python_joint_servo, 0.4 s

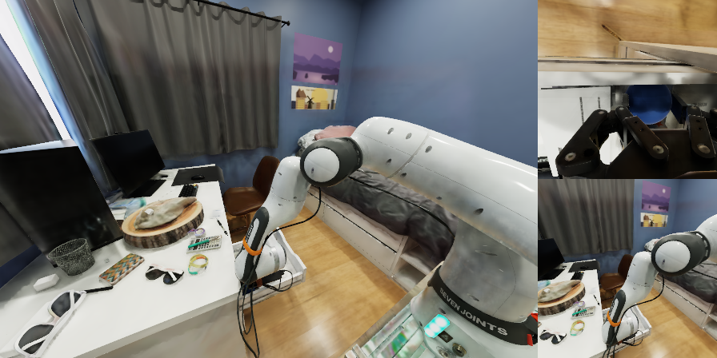R joints 30 68 10 -103 27 179 6, 449 373 -209, 1 22 -97, -1 97 22, 57. Camera 1 476 523, 83 -40 -39, -44 -90 -1
arm.servo_j([0.523, 1.183, 0.173, -1.793, 0.475, 3.119, 0.109])
arm.gripper.move(0.057)

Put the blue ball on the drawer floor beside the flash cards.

arm.servo_j([0.520, 1.175, 0.176, -1.806, 0.476, 3.123, 0.107])
arm.gripper.move(0.010)
